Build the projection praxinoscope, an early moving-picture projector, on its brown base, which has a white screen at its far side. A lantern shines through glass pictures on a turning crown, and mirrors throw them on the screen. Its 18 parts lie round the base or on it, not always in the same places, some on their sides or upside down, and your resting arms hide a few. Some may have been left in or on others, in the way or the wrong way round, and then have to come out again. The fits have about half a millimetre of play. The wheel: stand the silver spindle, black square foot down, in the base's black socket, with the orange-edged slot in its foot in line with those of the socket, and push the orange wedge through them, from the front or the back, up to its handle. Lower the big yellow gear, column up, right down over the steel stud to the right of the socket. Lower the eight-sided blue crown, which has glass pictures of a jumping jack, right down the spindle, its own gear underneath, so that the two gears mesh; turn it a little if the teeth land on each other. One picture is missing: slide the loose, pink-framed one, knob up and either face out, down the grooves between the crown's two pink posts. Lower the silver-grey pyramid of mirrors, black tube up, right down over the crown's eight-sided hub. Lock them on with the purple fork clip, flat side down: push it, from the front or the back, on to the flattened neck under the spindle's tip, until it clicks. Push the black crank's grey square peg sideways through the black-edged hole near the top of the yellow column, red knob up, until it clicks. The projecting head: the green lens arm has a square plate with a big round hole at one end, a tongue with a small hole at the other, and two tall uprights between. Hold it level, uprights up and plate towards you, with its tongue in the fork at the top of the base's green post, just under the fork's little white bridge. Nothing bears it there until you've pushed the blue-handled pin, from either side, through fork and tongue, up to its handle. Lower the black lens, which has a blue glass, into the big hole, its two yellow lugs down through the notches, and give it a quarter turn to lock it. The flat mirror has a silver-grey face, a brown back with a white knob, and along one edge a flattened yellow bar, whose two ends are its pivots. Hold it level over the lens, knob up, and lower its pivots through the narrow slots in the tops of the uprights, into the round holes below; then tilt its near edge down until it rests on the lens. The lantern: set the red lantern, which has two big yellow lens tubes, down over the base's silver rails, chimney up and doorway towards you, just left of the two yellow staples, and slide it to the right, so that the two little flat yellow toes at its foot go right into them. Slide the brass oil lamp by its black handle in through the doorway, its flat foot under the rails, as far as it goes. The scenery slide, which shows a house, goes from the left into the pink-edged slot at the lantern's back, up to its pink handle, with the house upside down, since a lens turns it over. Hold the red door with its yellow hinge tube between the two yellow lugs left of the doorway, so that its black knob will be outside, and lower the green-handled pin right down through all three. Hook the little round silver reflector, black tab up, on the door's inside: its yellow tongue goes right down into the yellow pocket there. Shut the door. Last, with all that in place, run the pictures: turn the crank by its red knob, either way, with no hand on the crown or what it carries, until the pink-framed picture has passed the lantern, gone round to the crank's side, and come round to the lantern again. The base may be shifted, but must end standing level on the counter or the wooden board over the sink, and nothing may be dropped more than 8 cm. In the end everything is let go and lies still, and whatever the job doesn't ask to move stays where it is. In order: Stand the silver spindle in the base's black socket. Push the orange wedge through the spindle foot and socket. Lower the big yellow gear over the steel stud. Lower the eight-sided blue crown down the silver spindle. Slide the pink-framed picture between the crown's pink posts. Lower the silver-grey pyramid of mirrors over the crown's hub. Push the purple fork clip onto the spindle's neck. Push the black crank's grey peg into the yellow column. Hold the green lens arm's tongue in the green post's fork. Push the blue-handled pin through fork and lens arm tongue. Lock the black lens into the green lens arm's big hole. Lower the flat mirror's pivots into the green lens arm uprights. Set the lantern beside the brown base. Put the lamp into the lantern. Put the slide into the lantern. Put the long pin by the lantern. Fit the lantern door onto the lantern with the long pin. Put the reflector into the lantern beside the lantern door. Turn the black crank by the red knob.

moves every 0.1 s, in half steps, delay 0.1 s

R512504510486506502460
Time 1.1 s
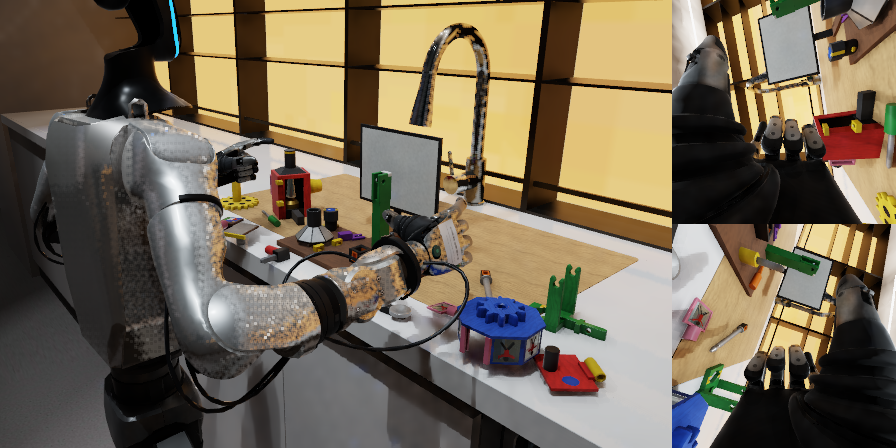C519 R526556433489495599402515490080e475556360 L461551508593475472525485596082e387565466

R525506519474512503460
R531512525464516505466
R533518525462518507483
R531522521460520507494
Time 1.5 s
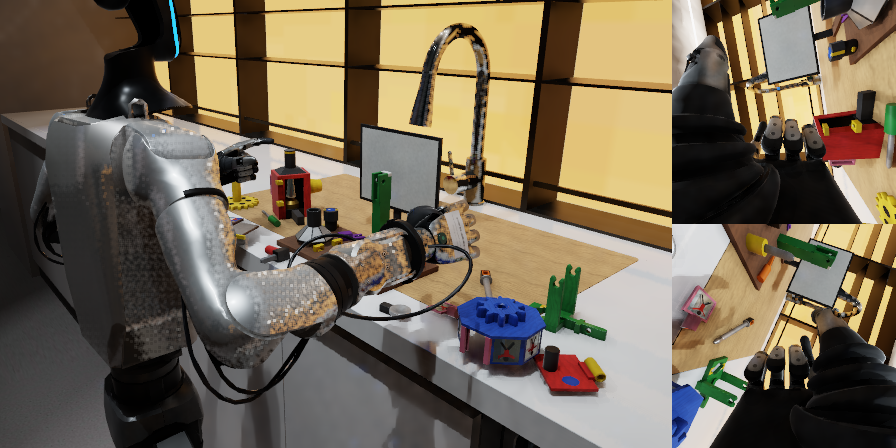C519 R530557436495510599401513494027e480553361 L461551508593475472525485596082e387565466

R531524519460520507500
R529526515458520507500
R528526513458520507500
R526526511456520506500
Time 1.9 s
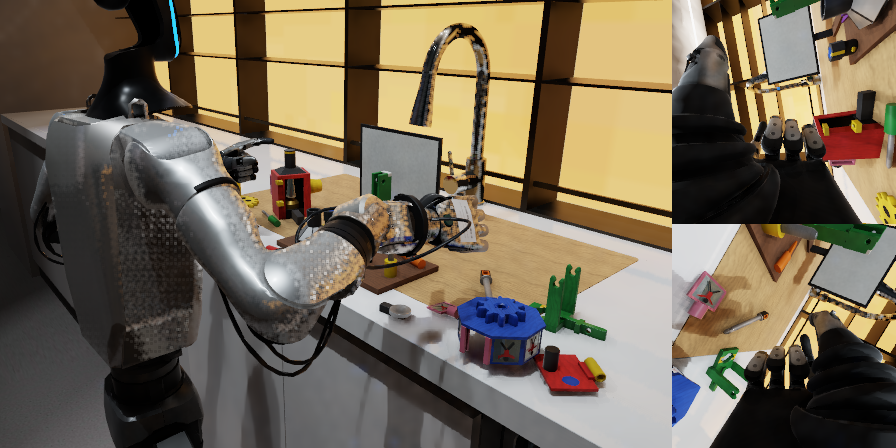C519 R536560441506535594400508503024e489549368 L461551508593475472525485596082e387565466

R526524509456520506500
R526524505456522506500
R526526503456524508500
R526528501456522508500
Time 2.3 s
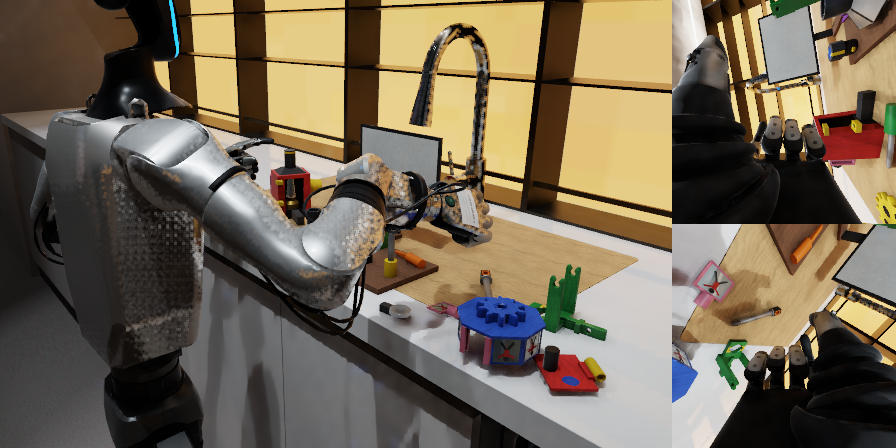C519 R539562444512553584401507510024e495546376 L461551508593475472525485596082e387565466

R528530499456522508500
R532534495456522506500
R536536493456524504500
R544542488458522501500
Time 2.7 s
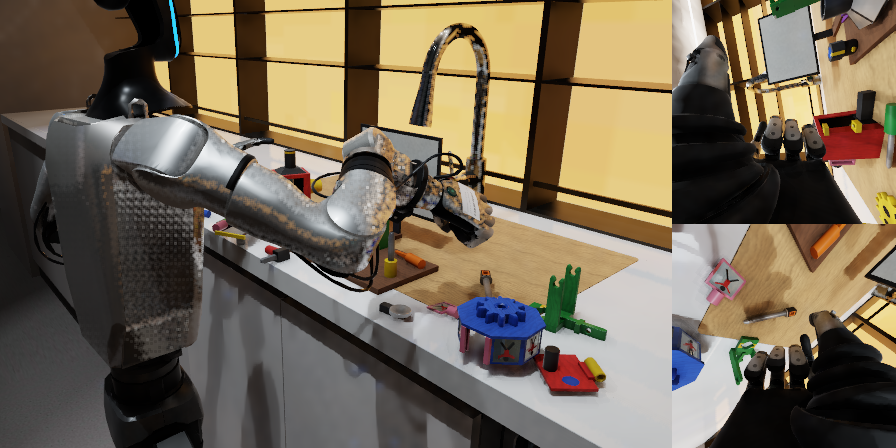C519 R542566446516572567402506518024e500543388 L461551508593475472525485596082e387565466

R542544487464520501500
R539538485470516499500
R534528487478512497500
R530516489484508495500
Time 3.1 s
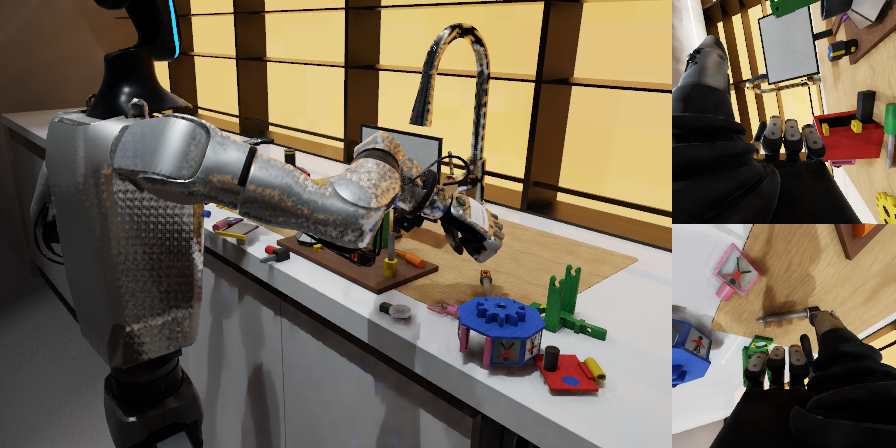C519 R547575445519585548404507526024e501540397 L461551508593475472525485596082e387565466

R524510493488506494500
R522504497492504494500
R520500497492504494500
R520500497494504494500e502484514
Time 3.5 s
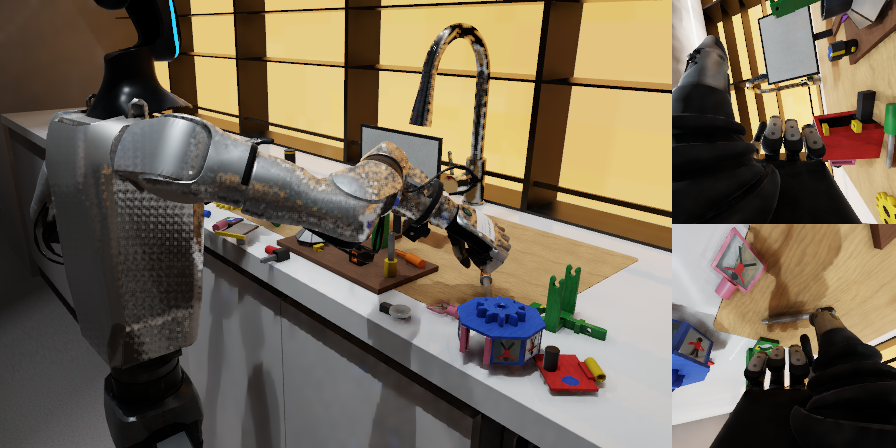C519 R549579444520588543404507528024e501540400 L461551508593475472525485596082e387565466

R520498497494504494500
R516502497494502496500
R514498498494502494500
R510490500
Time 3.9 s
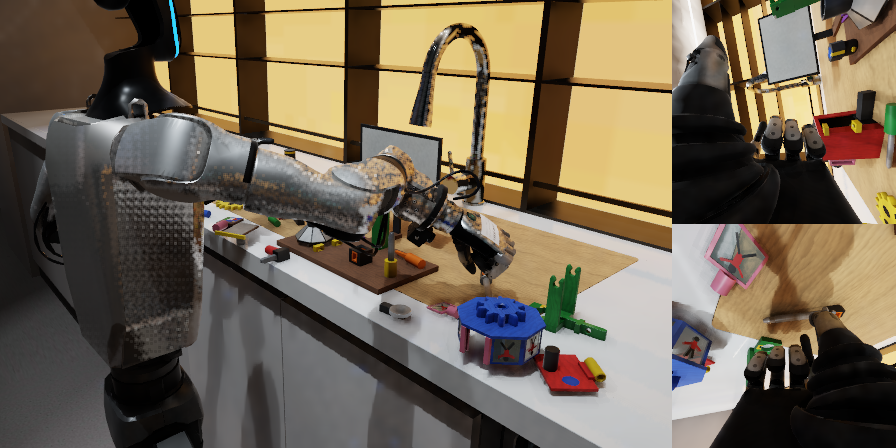C519 R551581443521589540405509529024e501539402 L461551508593475472525485596082e387565466

R508486502
R510484502
R510484502
R510484502
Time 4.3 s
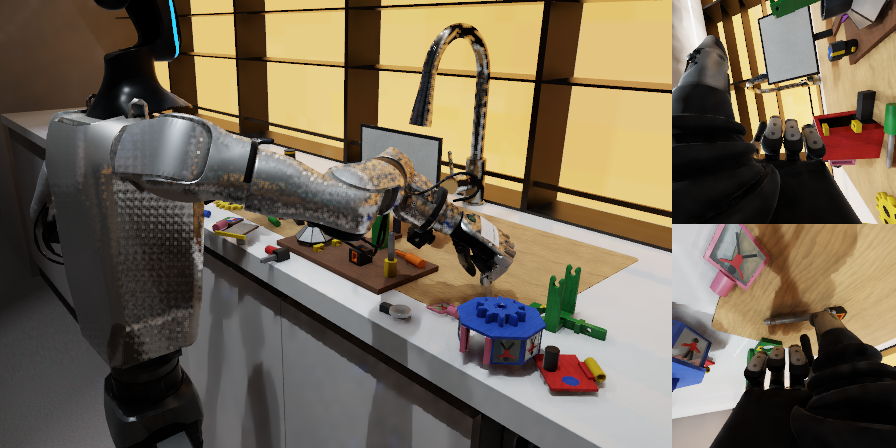C519 R551581443521589540405510529024e501539402 L461551508593475472525485596082e387565466

R506490500
R504494498
R504494500
R502496500
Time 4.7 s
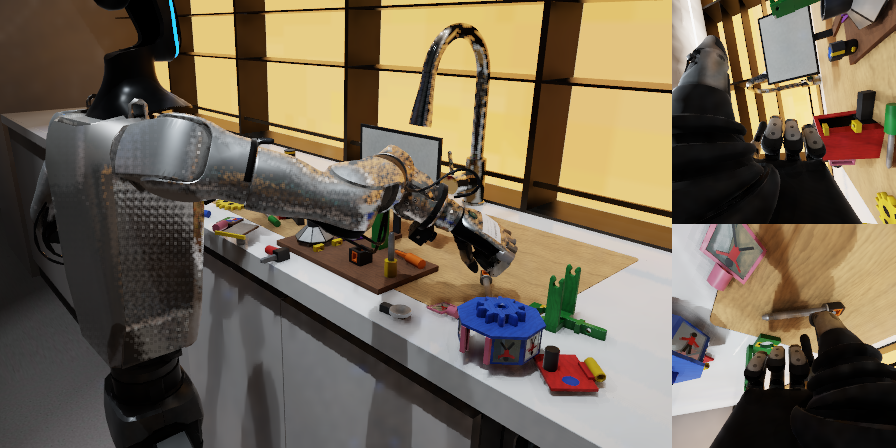C519 R552580443522589539405511529024e501538403 L461551508593475472525485596082e387565466

hold
hold
hold
R504514498500496500500
R508526496500494500500
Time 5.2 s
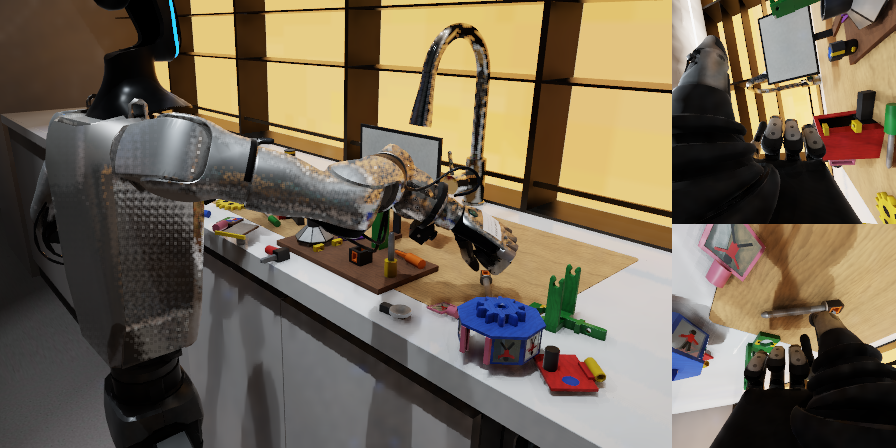C519 R552580443523589539405512529024e501538403 L461551508593475472525485596082e387565466

R506524496500494500500
R504524494
R502524496
R502520496
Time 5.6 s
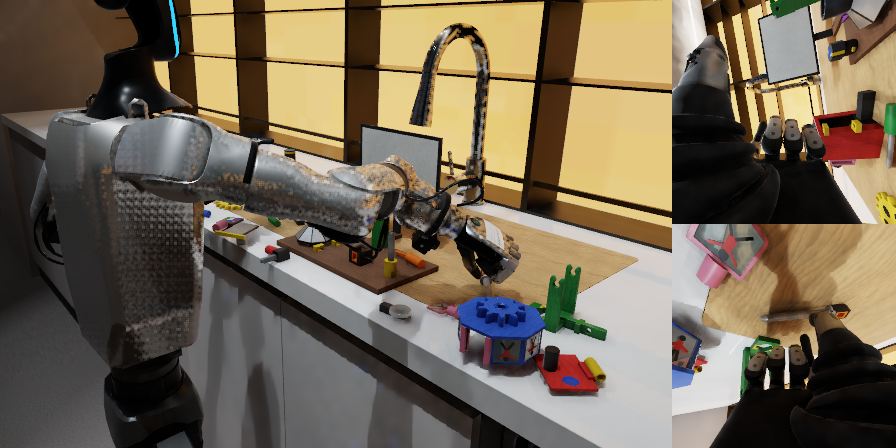C519 R553583443522589540404512526024e501540402 L461551508593475472525485596082e387565466

R500518498
R500520496
R500520496
R500518496
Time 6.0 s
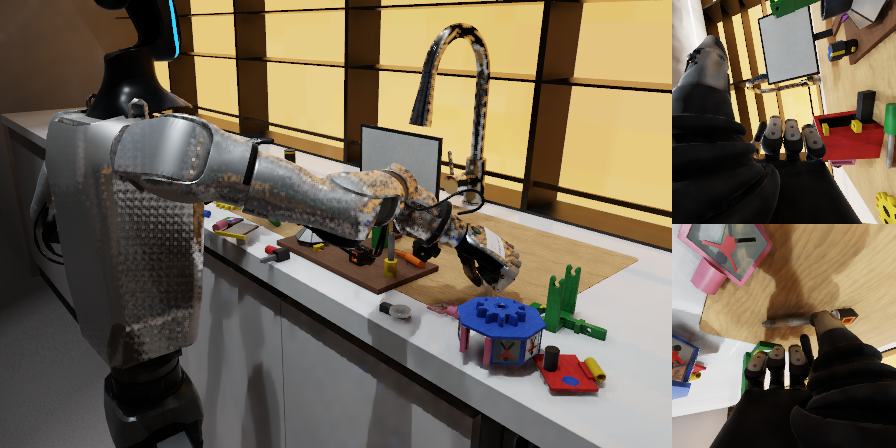C519 R553586443522589540404512526024e500541402 L461551508593475472525485596082e387565466

R500516498
R500516498
R500514498
R498510498
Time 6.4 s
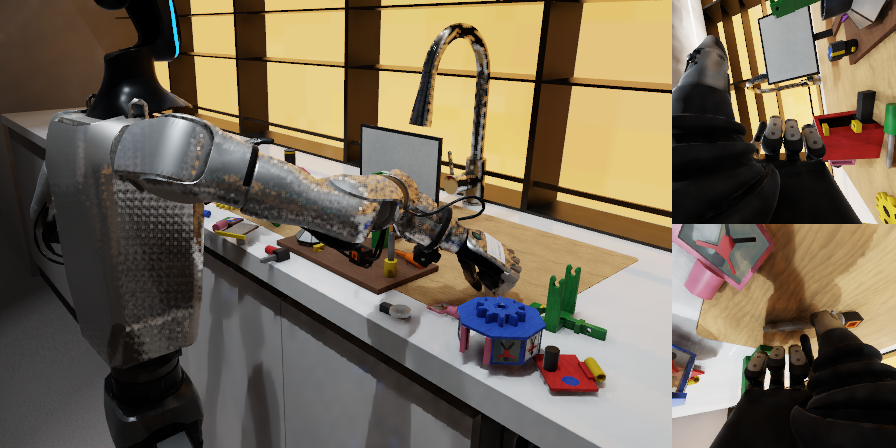C519 R554587443522589540404512526024e500542402 L461551508593475472525485596082e387565466

R498508498
R498508498498500502477
R498508498498500502477
R498506498
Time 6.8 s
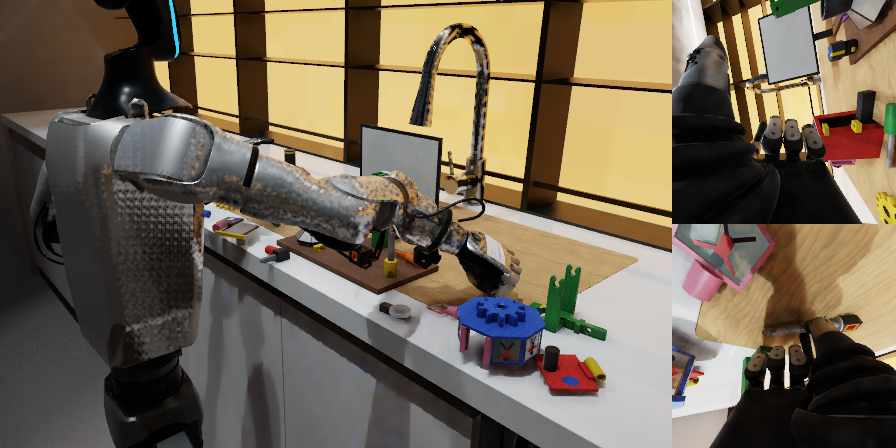C519 R554588443523589540404512526007e500542403 L461551508593475472525485596082e387565466

R496506498
R496506498
R496506498
R496504498
R496504498
R498504500
R498504500
R498504500
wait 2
R498480500
R500456498
R492440514510490500497
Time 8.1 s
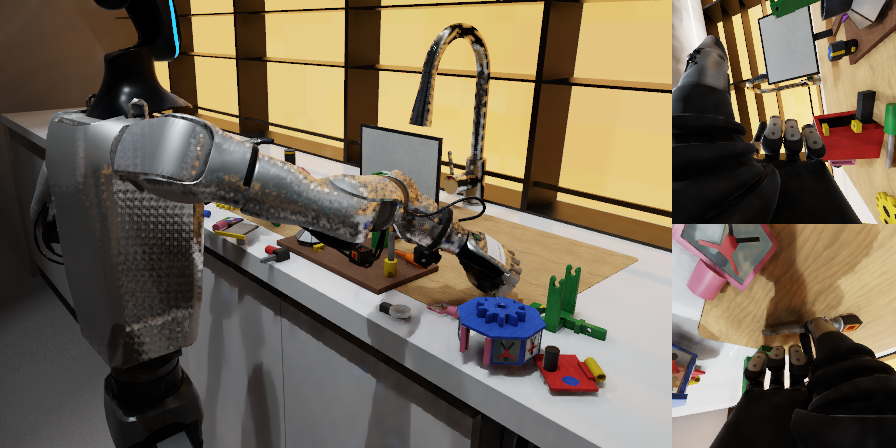C519 R553587442521590539404511527006e500541402 L461551508593475472525485596082e387565466

R489428532522478497497
R478426549530468495497
R470426555534464493497
R462432555532462489497
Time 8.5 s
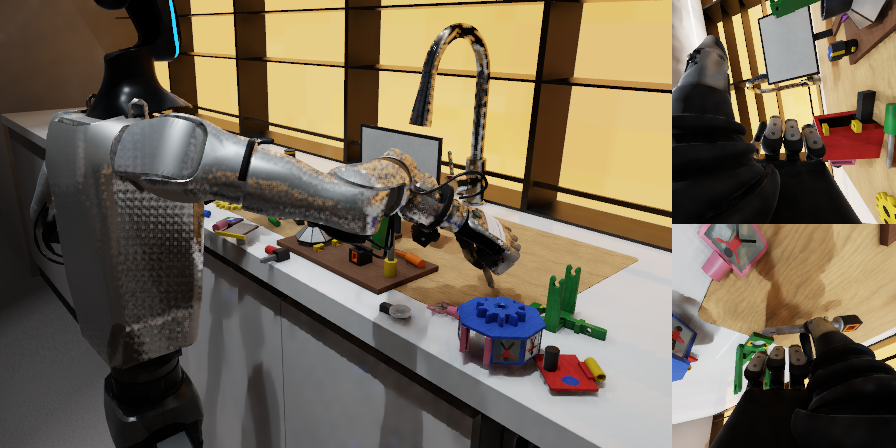C519 R551578445516586549402509516006e502537396 L461551508593475472525485596082e387565466

R460432551529462485497
R456438548525460477497
R455440544523460473497
R457444541517462467497
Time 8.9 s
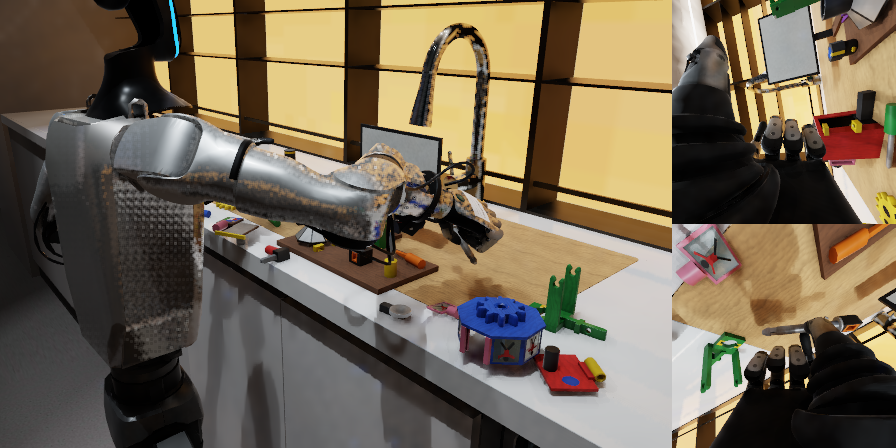C519 R543571452508578562401514494006e502536389 L461551508593475472525485596082e387565466

R459446537513464464497
R459458531507464462497
R461462525505466462497
R463464525503468460497
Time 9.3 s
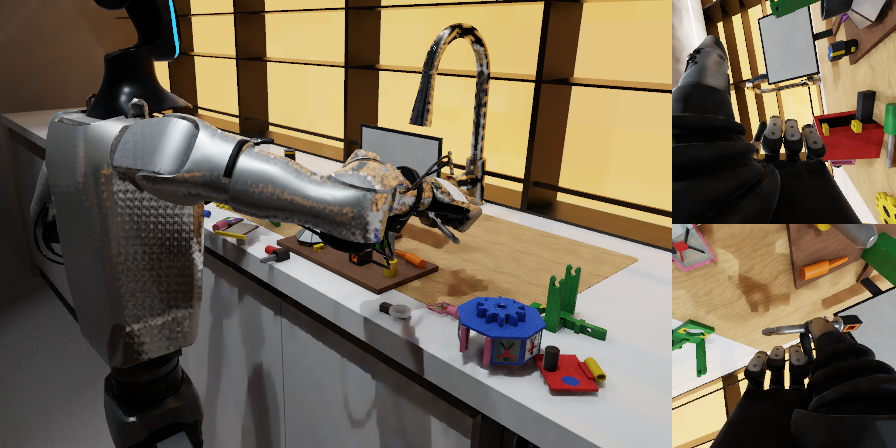C519 R535566457506575566409531474006e502536385 L461551508593475472525485596082e387565466

R465468523501470460497
R469470521499470458497
R471466521497470458497
R471466519496472456497
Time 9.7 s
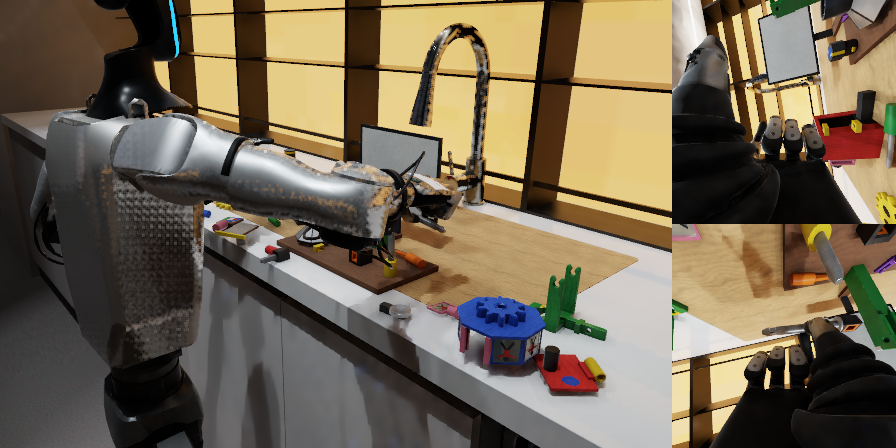C519 R529565460509576565423546456006e502534384 L461551508593475472525485596082e387565466

R471470519494472456497
R473474517494474456497
R475472517494474456497
R475476517493476458497
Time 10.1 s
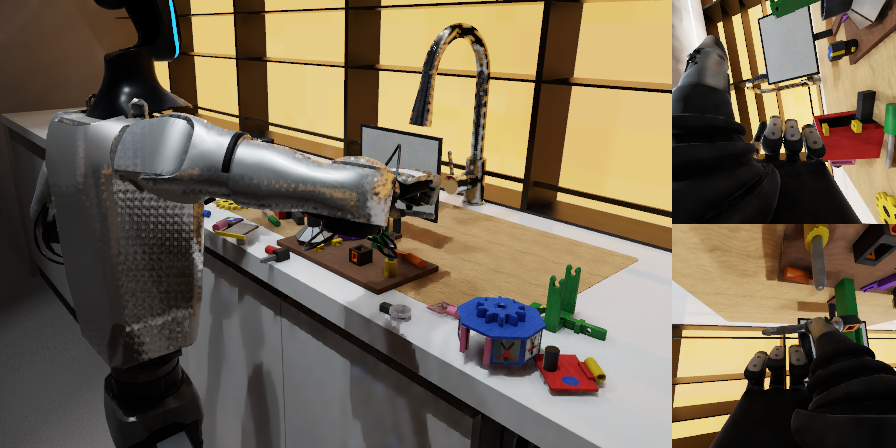C519 R524563463516577561444558441006e502532384 L461551508593475472525485596082e387565466

R476476515492476456497
R478478515492478456497
R476480515492476456497
R480480515492478456497
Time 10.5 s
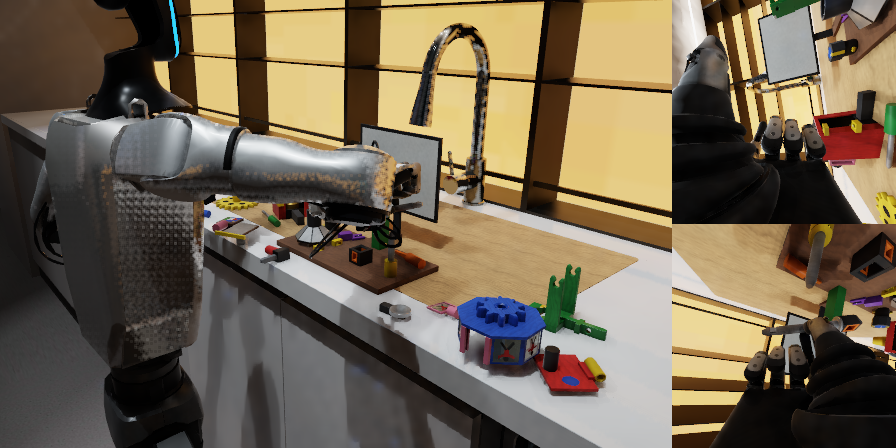C519 R519562465527577558470563429006e503529386 L461551508593475472525485596082e387565466

R478482515492476456497
R478482515492478456497
R480484515492478456497
R480484515492478456497
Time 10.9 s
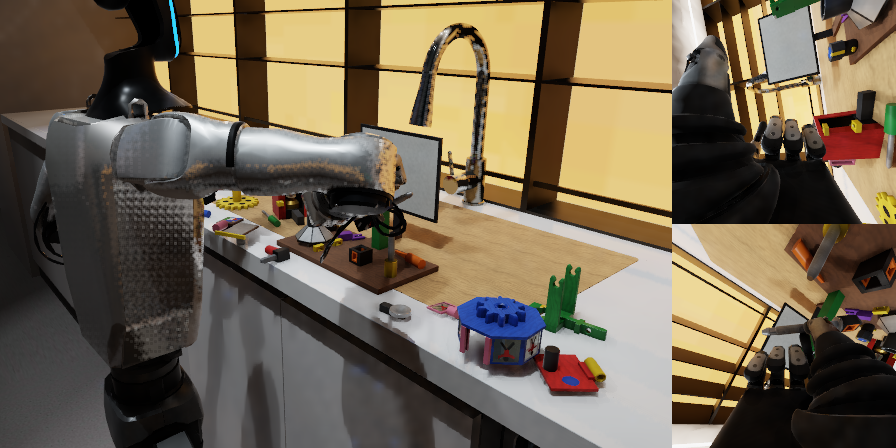C519 R516561466536575555492562422006e503527388 L461551508593475472525485596082e387565466

R482486513492478456497
R482486513494478456497e500498506
R484488513494478456497e500500504
R484486515494476456497
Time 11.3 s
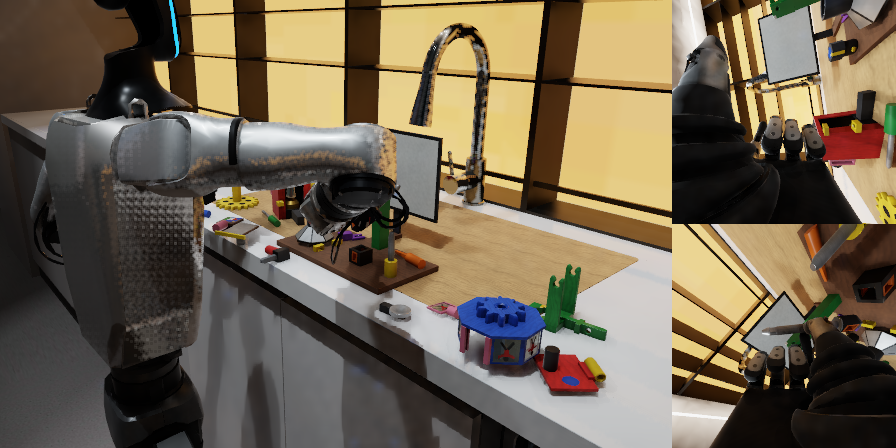C519 R513561467547569555516555418006e503526390 L461551508593475472525485596082e387565466

R484490515494476456497
R484490513494476456497
R486492512494476456497
R486492510494476456497
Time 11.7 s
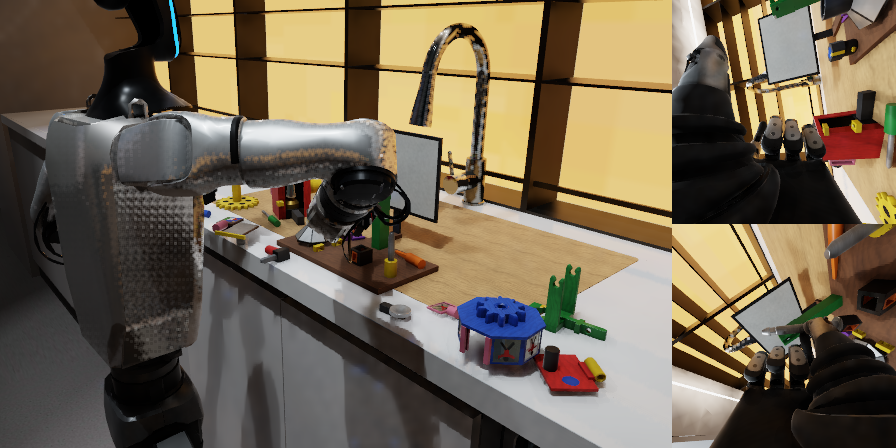C519 R511561469555560558539543419006e504525391 L461551508593475472525485596082e387565466

R486496510495476458497
R488496510495476458497
R490498510495476458497
R490498510497474458497
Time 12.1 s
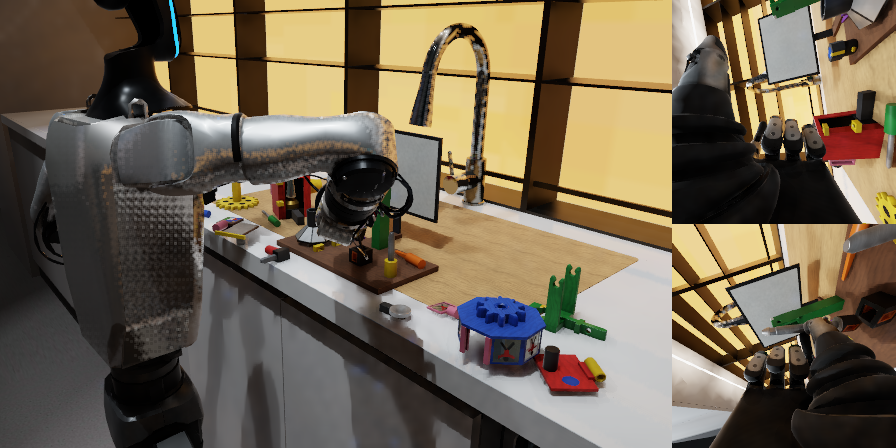C519 R509562470561548564560524424006e504524393 L461551508593475472525485596082e387565466

R490500510497474458497
R494496508499482472497
R496492508501490484497
R498488506502496494497
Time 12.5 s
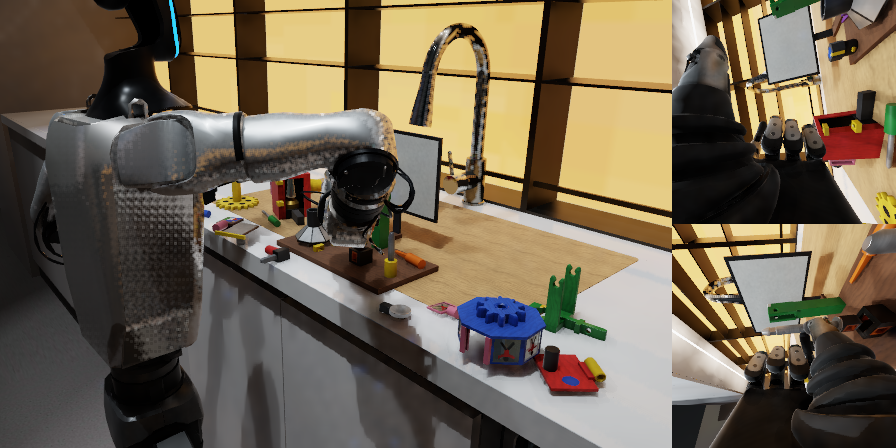C519 R508564470561540569571512430006e504524395 L461551508593475472525485596082e387565466

R500486506
R500488506
R500488506
R500488506
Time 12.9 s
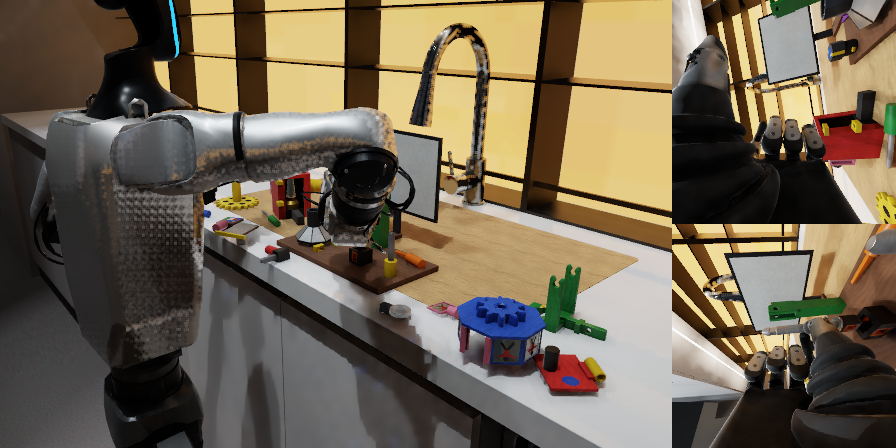C519 R508564470561539569571510431006e504523395 L461551508593475472525485596082e387565466

R500490504
R500494502
hold
hold
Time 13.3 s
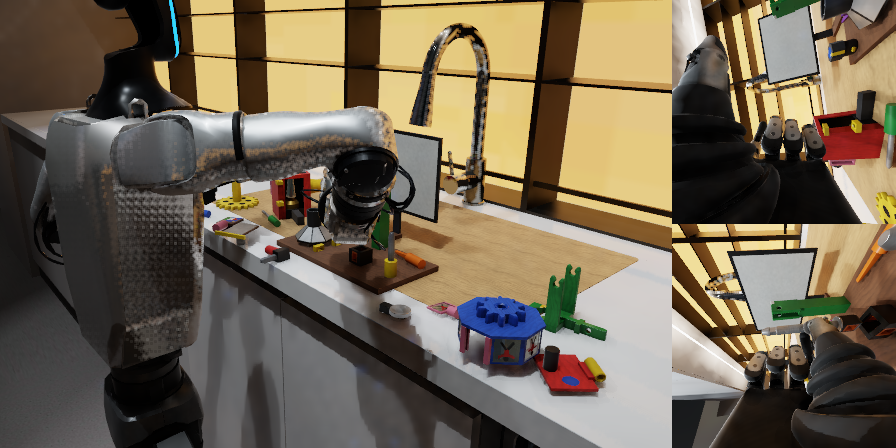C519 R508562471561538570572511431006e504523395 L461551508593475472525485596082e387565466

hold
R498504498502498500497
R498508496
R498512496
R494514496502496500497
R496512496
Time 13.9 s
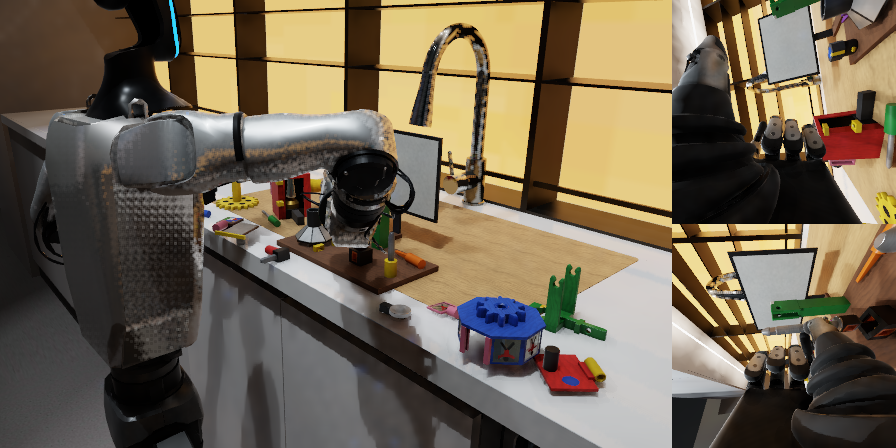C519 R508563471560537571573511432006e504524395 L461551508593475472525485596082e387565466

R498508496
R496506498
R498508496
R498508496
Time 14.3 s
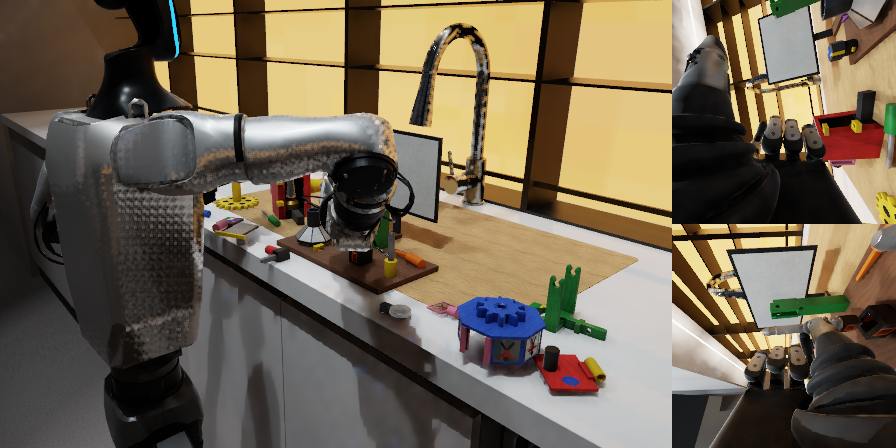C519 R507563471560536572573512433006e504525395 L461551508593475472525485596082e387565466

R498506498
R498504498
hold
R500504500
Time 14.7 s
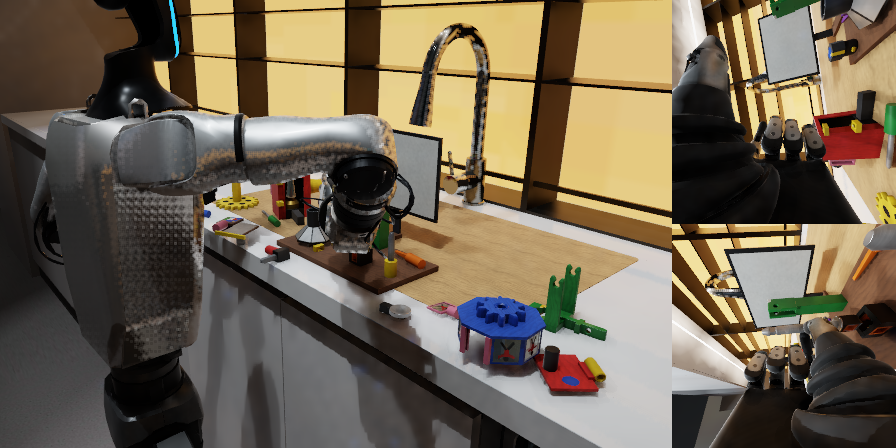C519 R507564470559536572574512433006e504525395 L461551508593475472525485596082e387565466

R500504500
R500504500
R502504500
R500504500
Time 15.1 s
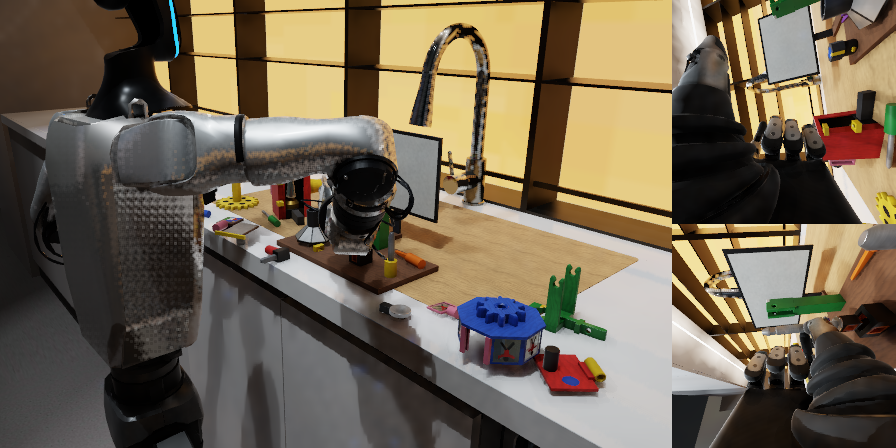C519 R507565470559537572574512433006e504525395 L461551508593475472525485596082e387565466

R500504500
R500504500
R500504500
R500504500
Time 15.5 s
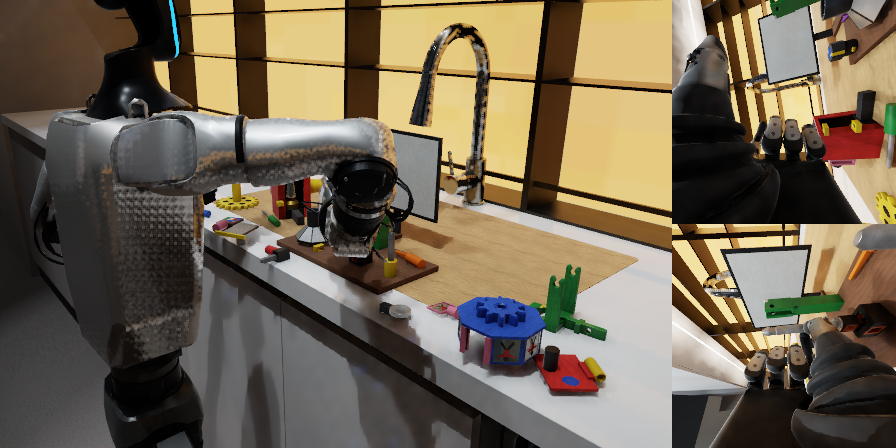C519 R507565470559537572574512433006e504526395 L461551508593475472525485596082e387565466

R500504500
R502504500
R502506500
R500510500
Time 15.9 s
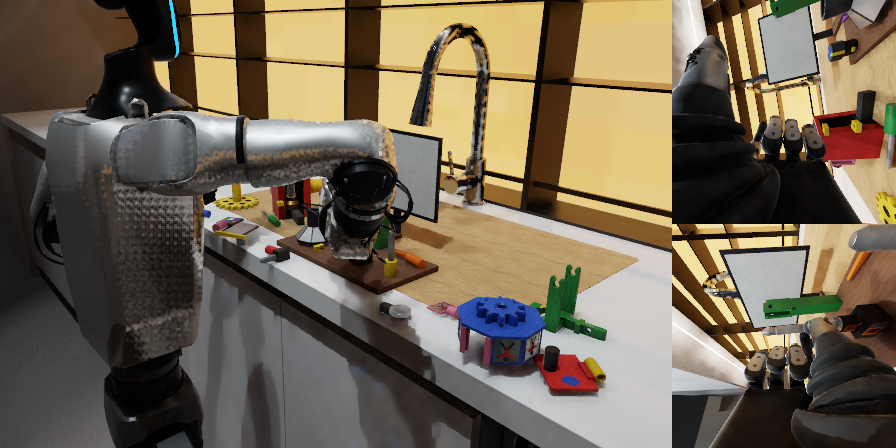C519 R507566470559537572573512433006e504527395 L461551508593475472525485596082e387565466

R500512500
R500514500
R500520500
R500522500
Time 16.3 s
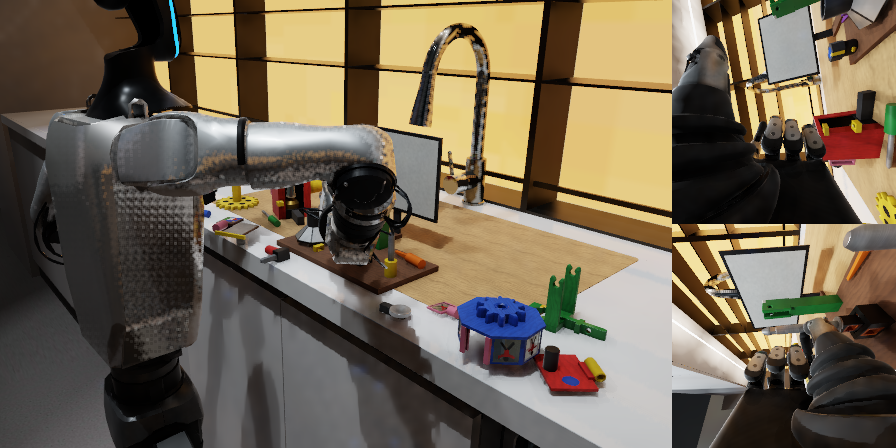C519 R507567470559535573573513433006e504528396 L461551508593475472525485596082e387565466

R500500500500500500497
R500500500
hold
hold
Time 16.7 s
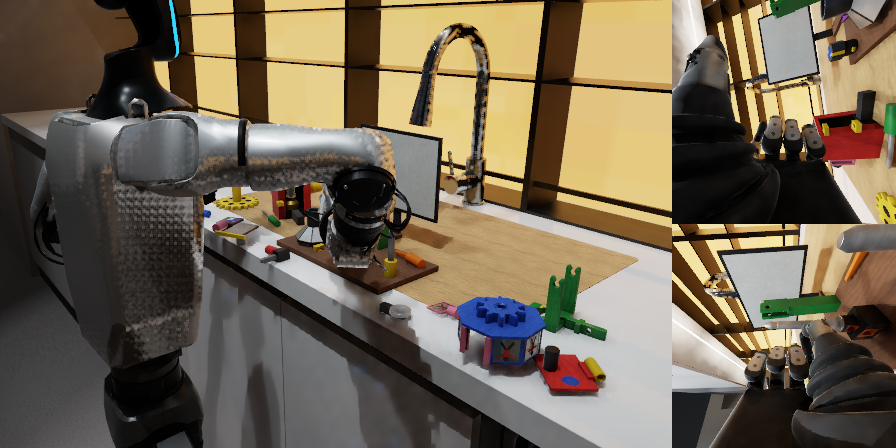C519 R507568470559535573574513434000e504529396 L461551508593475472525485596082e387565466

hold
hold
hold
R500496498502500500522
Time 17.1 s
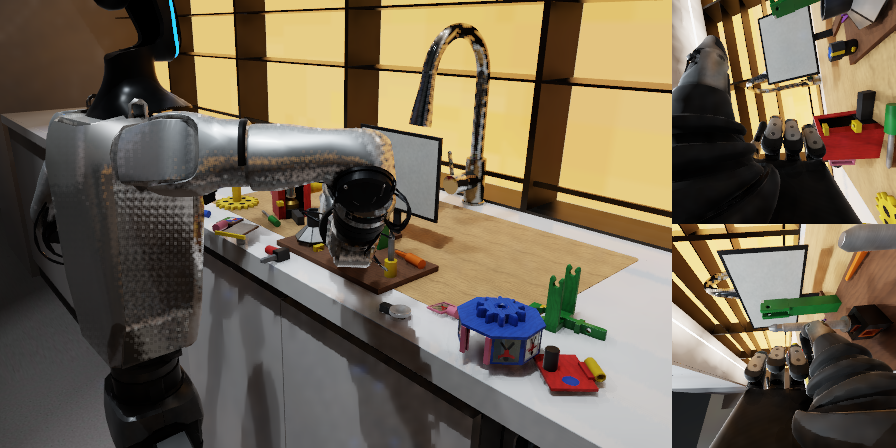C519 R507568470559535573574513434000e504529396 L461551508593475472525485596082e387565466

R498496496502500500522
R500500496500502500513
R508504496
R502504496
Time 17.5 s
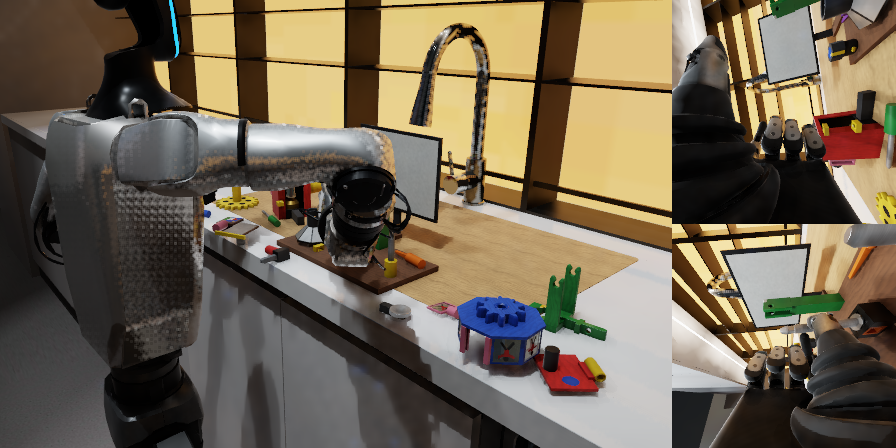C519 R507567470559534573573514434017e504529396 L461551508593475472525485596082e387565466

R500504498
R500504498
hold
hold
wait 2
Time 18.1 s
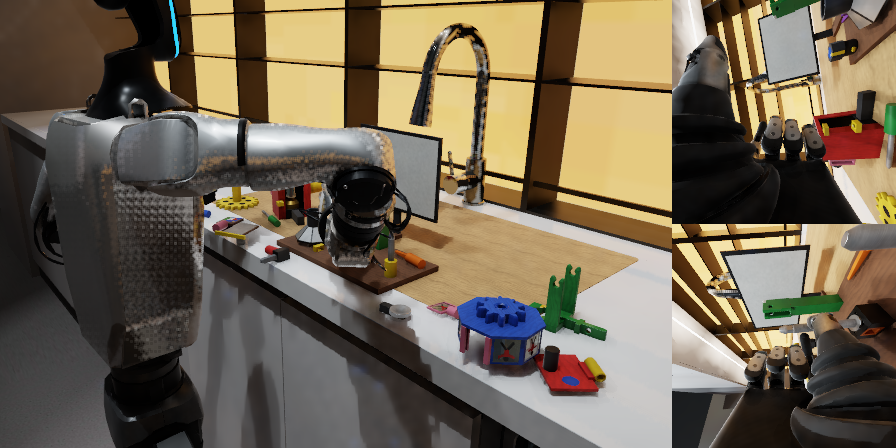C519 R507567470560534573573514434017e504528395 L461551508593475472525485596082e387565466

hold
R500500500
R500498500
R500494498
R498490496
R494482490
R490476486
R485470482
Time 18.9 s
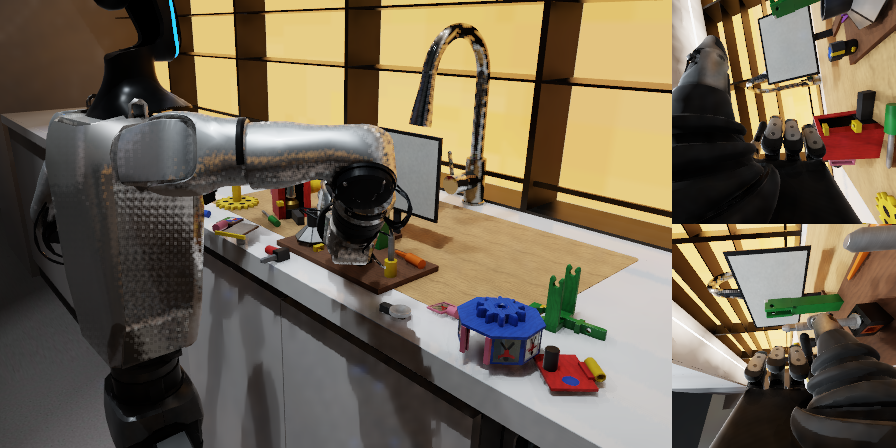C519 R506565469560534573573513433017e504527394 L461551508593475472525485596082e387565466

R479468479
R484478487
R488492494
R494498500
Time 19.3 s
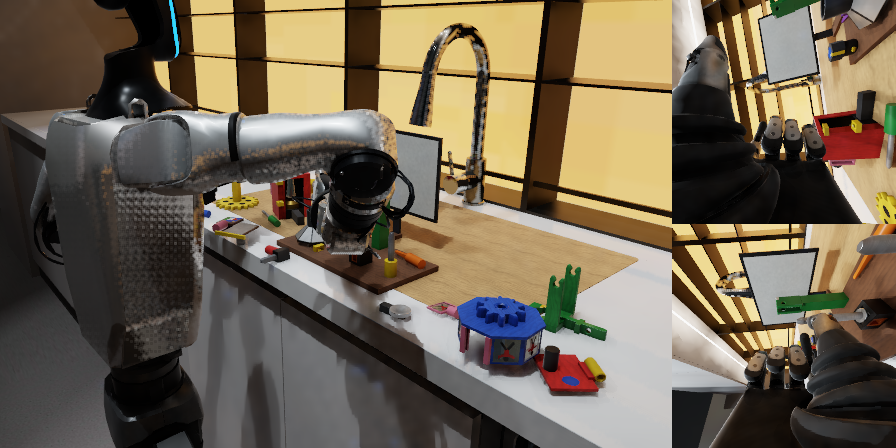C519 R505561466560534572573513433017e503523391 L461551508593475472525485596082e387565466

R498496500
hold
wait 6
R500490496502510512509
R498478492501520526509
